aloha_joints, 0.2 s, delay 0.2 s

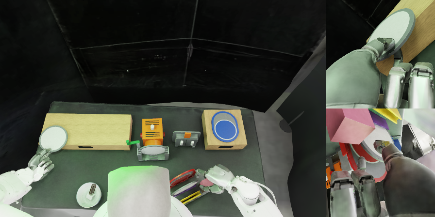R joints -55 -70 119 121 -117 -4 26, 269 -226 132, -1 47 -88, -92 -36 -18, 31, tips -49 -75 198, -46 -114 198, -26 -78 97, -6 -80 91, 13 -87 80. L joints 108 -70 -83 78 69 24 0, 404 505 91, 88 -48 0, 0 0 -100, 4, tips -39 89 189, -40 101 189, -25 78 97, -4 81 92, 15 85 82. Camera 48 -43 1220, 48 0 -88, 4 -100 2
[1.894, -1.224, -1.444, 1.365, 1.196, 0.413, -0.004, 0.04, -0.039, 0.089, 0.189, -0.040, 0.101, 0.189, -0.025, 0.078, 0.097, -0.004, 0.081, 0.092, 0.015, 0.085, 0.082, -0.967, -1.226, 2.074, 2.119, -2.034, -0.069, 0.447, 0.33, -0.049, -0.075, 0.198, -0.046, -0.114, 0.198, -0.026, -0.078, 0.097, -0.006, -0.080, 0.091, 0.013, -0.087, 0.080]

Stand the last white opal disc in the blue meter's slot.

[2.040, -1.274, -1.515, 1.413, 1.151, 0.363, -0.029, 0.00, -0.039, 0.089, 0.189, -0.040, 0.101, 0.189, -0.025, 0.078, 0.097, -0.004, 0.081, 0.092, 0.015, 0.085, 0.082, -0.967, -1.226, 2.074, 2.119, -2.034, -0.069, 0.447, 0.35, -0.048, -0.075, 0.198, -0.046, -0.114, 0.198, -0.026, -0.078, 0.097, -0.006, -0.080, 0.091, 0.013, -0.087, 0.080]
